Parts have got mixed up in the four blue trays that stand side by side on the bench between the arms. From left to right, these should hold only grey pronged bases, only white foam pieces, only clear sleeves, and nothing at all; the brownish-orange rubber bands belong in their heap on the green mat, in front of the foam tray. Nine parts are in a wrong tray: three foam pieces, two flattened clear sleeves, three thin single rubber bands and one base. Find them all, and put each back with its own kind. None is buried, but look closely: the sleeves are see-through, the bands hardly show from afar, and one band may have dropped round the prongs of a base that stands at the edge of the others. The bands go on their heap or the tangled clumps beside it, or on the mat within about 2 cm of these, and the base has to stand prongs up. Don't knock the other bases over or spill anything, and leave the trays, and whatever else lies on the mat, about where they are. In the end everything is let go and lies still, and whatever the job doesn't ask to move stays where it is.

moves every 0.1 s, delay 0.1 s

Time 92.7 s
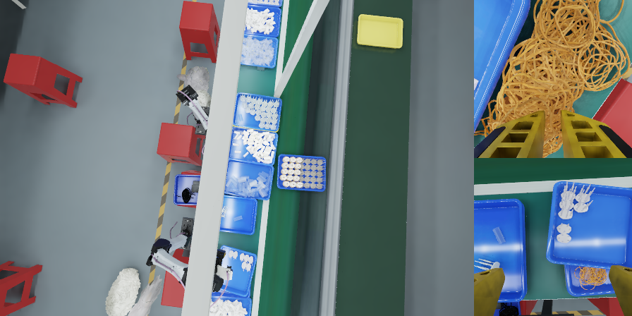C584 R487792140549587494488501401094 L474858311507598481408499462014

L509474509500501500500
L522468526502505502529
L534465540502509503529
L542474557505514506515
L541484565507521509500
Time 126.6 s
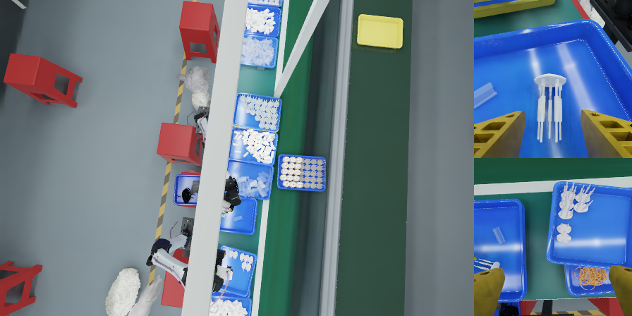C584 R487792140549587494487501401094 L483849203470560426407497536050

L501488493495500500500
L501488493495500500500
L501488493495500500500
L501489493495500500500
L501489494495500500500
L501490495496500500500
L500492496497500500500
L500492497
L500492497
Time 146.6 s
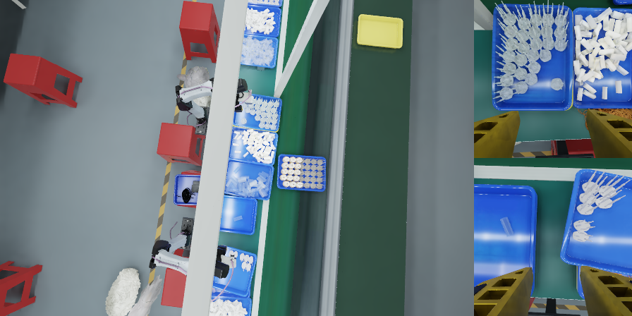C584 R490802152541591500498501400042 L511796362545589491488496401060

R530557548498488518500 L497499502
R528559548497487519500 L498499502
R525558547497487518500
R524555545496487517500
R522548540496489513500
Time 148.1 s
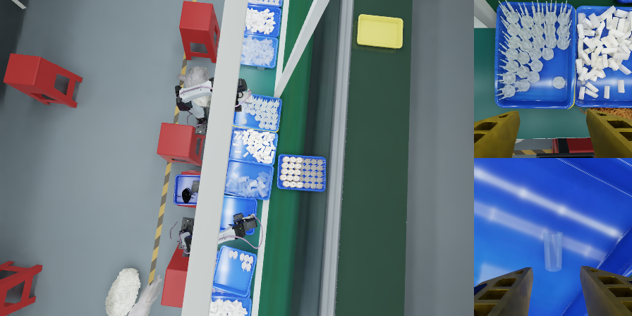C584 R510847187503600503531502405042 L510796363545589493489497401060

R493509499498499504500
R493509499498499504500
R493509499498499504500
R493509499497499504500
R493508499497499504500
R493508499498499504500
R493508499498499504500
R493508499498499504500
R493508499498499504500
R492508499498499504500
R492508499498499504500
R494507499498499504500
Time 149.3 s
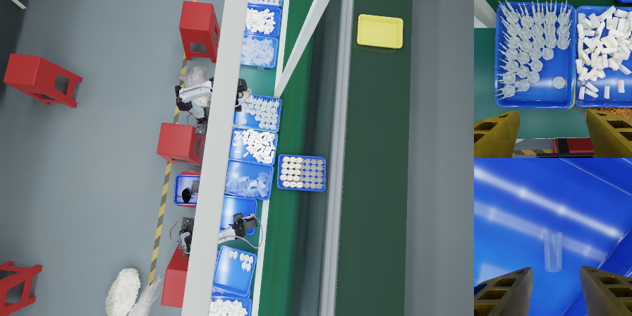C584 R509847187503600503531502405042 L510796363545589493489497401060

R495506499498499503500
R495506499498499503500
R495505499498499503500
R495505499498499503500
R495505499498499503500
R495505499498499503500
R495505500498499503500
R495504500499499503500
R496503499
R496502498
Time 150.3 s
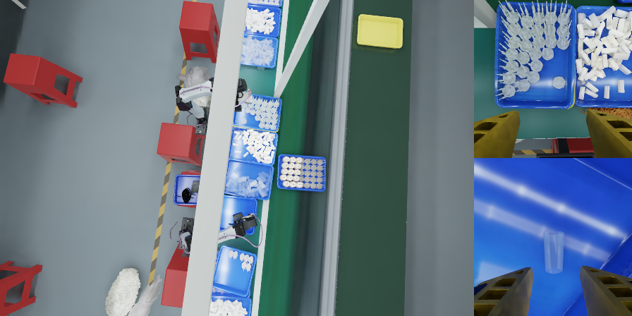C584 R509849187501600502532501405042 L510796363545589493489497401060

R496501498
R495504499
R494507499499501502500
R493509499
R495509500
R498506500
R499506501
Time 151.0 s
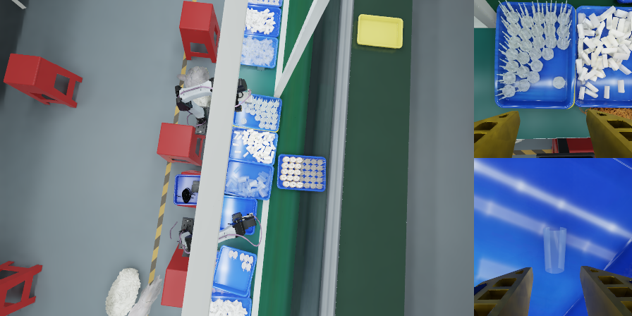C584 R507852187499600501532501405042 L510796363545589493489497401060

R499506501500502499500
R499507500
R499507500
R500505500
R501506501
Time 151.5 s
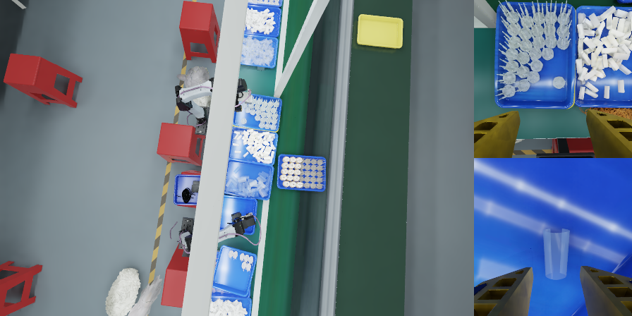C584 R506855187498600501532501405042 L510796363545589493489497401060

R501506501
R501508501
R500509500
R501510500
R501511500
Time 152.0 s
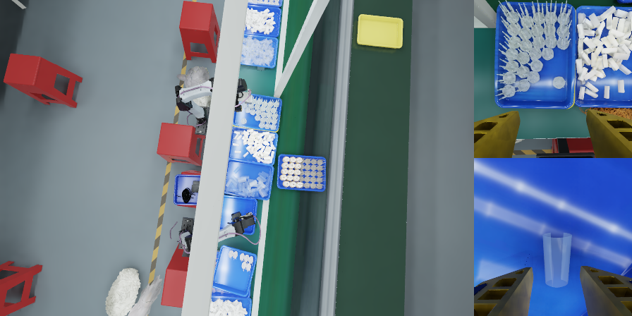C584 R506857187499600501532501405042 L510796363545589493489497401060

R501510500
R500510500
R501510500
R500510500
R500511500
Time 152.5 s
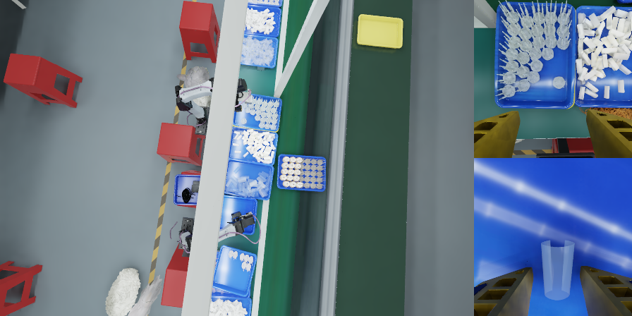C584 R506860187500600501532501405042 L510796363545589493489497401060

R499513500
R500500500500500500500
hold
R500499500
hold
R501503500
R501507500
R501506500500500500495
R500506500500500500495
R499506500500500500495
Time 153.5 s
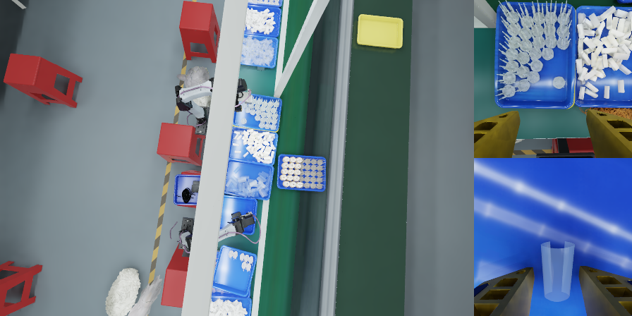C584 R506860187500600501532501405039 L510796363545589493489497401060

R499506500500500500495
R499506500500500501495
R499506500500500501495
R498506500500500501495
R498506500500500501495
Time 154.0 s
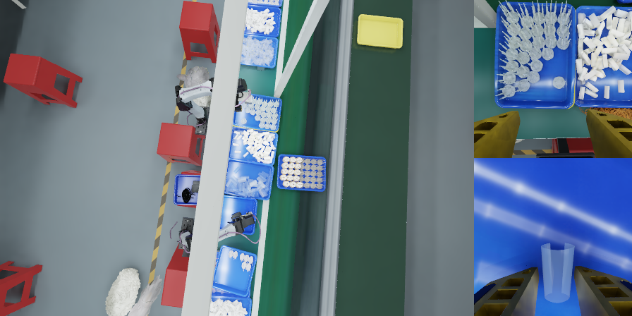C584 R506860187501600501532501405031 L510796363545589493489497401060

R498506499500500501495
R498506499500500501495
R497506499500500501495
R497506499500500501495
R497506499500500501495
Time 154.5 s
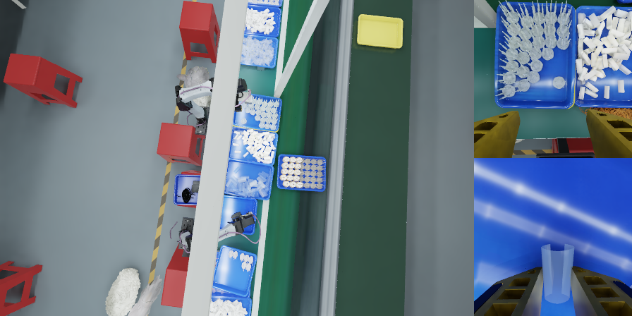C584 R507860187501600501532501405023 L510796363545589493489497401060

R497506499500500502495
R497506499500500502495
R497506499499500502495
R497506499500500502495
R497498499500500501508
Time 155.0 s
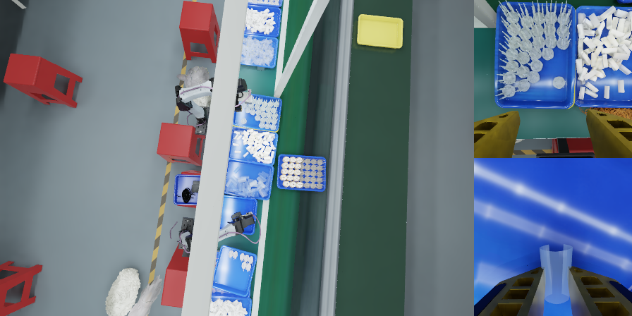C584 R507860187501600501532501405019 L510796363545589493489497401060

R498490499
R498475499
R498460500
R500450500
R499447500
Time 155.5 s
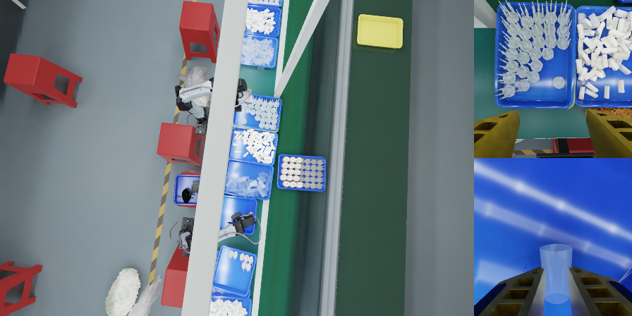C584 R507856187500600501532501405019 L510796363545589493489497401060

R495459499
R493472498
R492482498
R495486499
R498486499
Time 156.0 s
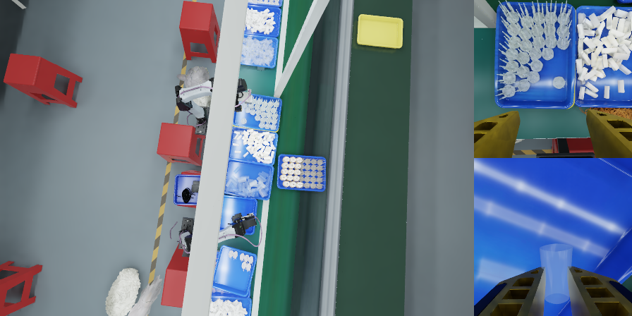C584 R507848187498600500532501405019 L510796363545589493489497401060

R499486500
R500486500
R500486500
R500486500
R500486500
R500486500
R500487500
R501489501
R501494501
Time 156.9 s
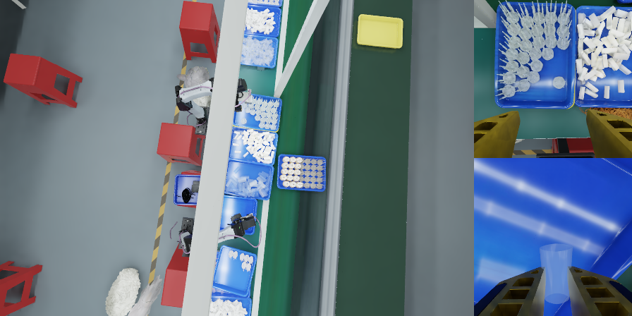C584 R506845187499600500532501405019 L510796363545589493489497401060

R501498500
hold
hold
R506499513
R510499526501500498500
R517501547502498495500
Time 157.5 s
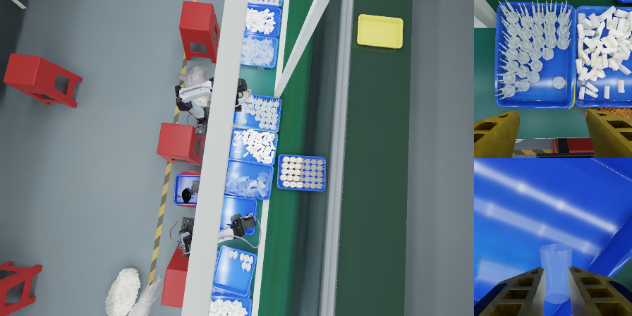C584 R507843188502600501532501405019 L510796363545589493489497401060

R519510559502498494500
R523516569503497492500
R528516574504498489500
R534512578506498484500
R537511579508497482500
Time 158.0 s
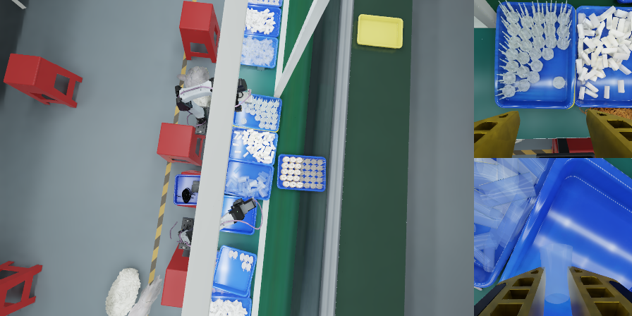C584 R513841214512599507542501409019 L510796363545589493489497401060

R538512579509497481500
R539513580509497481500
R540517580510497481500
R539520580510497481500
R536528573509497483500
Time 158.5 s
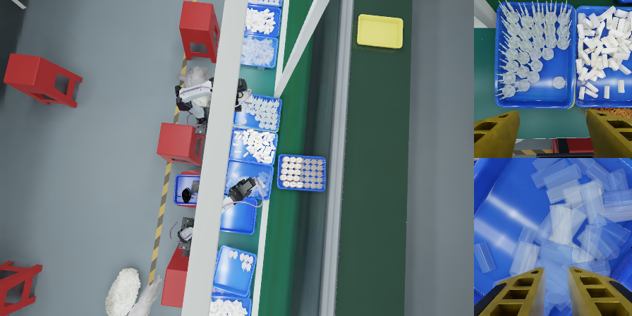C584 R523842246533592520551501414019 L510796363545589493489497401060

R534534566509498485500
R528542549507499488500
R524546535506500490500
R518544520505501492500
R515541513504502494500
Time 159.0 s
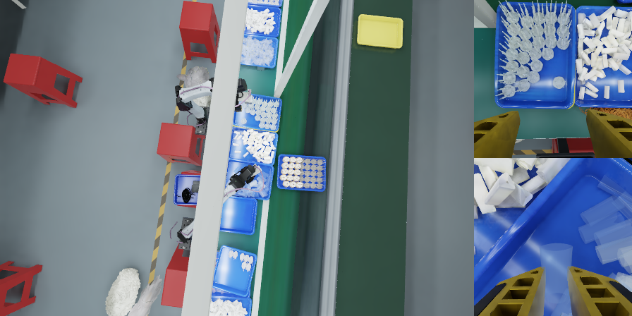C584 R531853267544585530556500417019 L510796363545589493489497401060

R511533508503502496500
R510523507502501496500
R508519506502501497515
R506519504501501498515
R504520503500501499509
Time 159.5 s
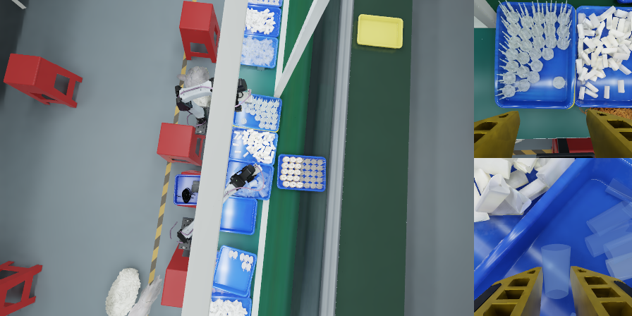C584 R533857269547582532555501417028 L510796363545589493489497401060

R503521502
R504521501
R504520501
R503521502
R503521502
R503521502
R503521502
R503521501
R503520501
